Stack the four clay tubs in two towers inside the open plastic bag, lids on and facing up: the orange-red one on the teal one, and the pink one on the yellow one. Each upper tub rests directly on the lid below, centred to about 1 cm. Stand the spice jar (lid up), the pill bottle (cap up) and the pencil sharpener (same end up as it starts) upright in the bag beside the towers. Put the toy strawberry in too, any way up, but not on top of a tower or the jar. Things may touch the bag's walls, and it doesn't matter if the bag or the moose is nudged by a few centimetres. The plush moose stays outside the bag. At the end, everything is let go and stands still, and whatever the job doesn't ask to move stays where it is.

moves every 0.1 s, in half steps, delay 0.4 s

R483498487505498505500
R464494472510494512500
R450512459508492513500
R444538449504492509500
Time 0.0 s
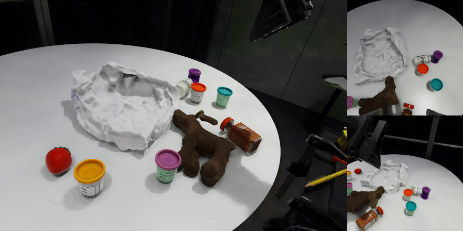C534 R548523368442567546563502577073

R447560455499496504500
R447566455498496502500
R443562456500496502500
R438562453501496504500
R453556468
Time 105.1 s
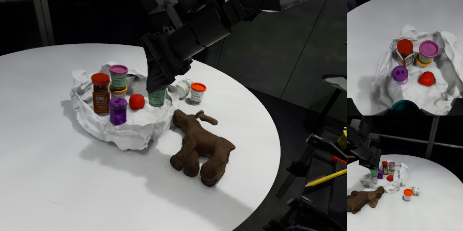C534 R497557361432568527538500593047

R467486498505496513490
R469480498505496515490
R469474498505496515490
R469474498505496515490
R471474497505496515490
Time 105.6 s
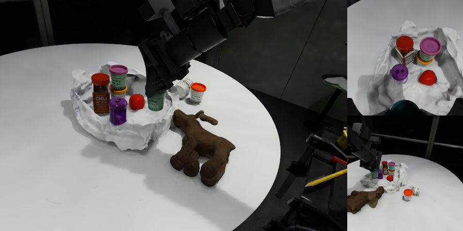C534 R496560361433569527538500593047

R471476497505496513490
R475478497505498513490
R481482495504498509490
R487488498503498506490
R496492501
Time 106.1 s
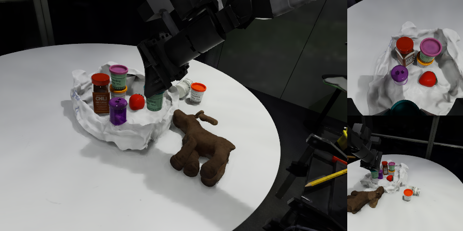C534 R496560362433569527538500593047

R500496502
R500496502
R500496502
hold
hold
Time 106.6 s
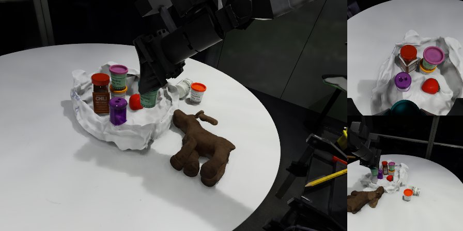C534 R492558361429564527536500593047

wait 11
R504502499
R504502501
R485506515501502504490
R464512527501502508490
R463542529501502506490
R472568526500502502490
R486576523
R493566516500502500490
R496554511
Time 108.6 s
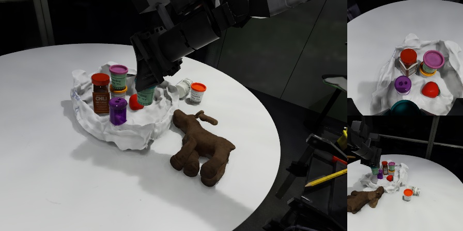C534 R489558362428563528536500593047

R499548506
R503550504500500502490
R505550503
R504546501
R504544497
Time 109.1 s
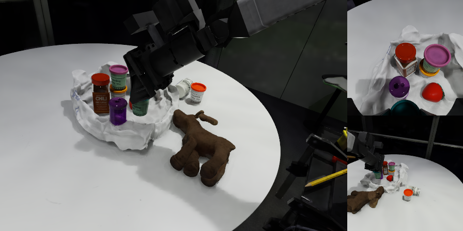C534 R487567365429564528537500593047

R501542496
R501544494500498500490
R503546493
R505540495
R506536497
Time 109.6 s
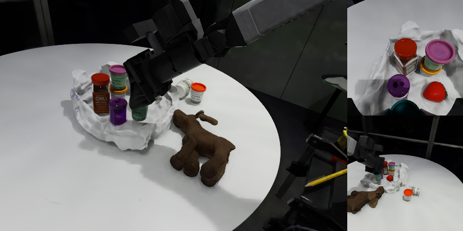C534 R487571365429564528537500593047

R506530497
R504528497
R506530497
R506530497
R506528497
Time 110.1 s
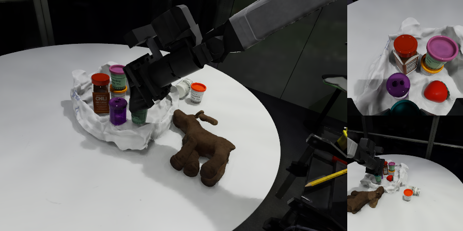C534 R487573365429564528537500593047

R504518497
hold
R498494500
R500496500
hold
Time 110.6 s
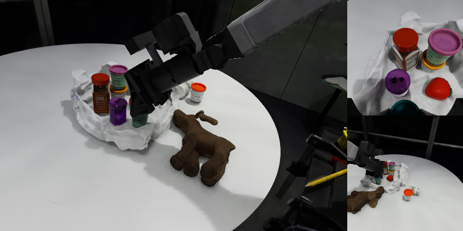C534 R488577364429565528537500593047

hold
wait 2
R500496498500500500517
R500496498500500500517
R500498500500500500516
hold
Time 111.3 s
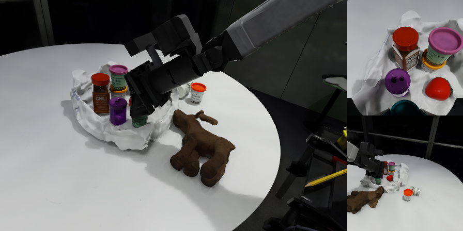C534 R488577365429564528537500593047

hold
hold
hold
hold
R507462497500500502500
